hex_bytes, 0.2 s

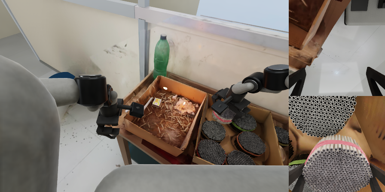R 345 495 375, 0 100 -1, -55 1 83, 86. L -110 452 282, 1 100 -1, -1 -1 -100, 89. Base. Camera 572, 0 72 69, 100 0 0

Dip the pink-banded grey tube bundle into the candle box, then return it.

8018078257FD8047F881E80080080080080080001B800800800
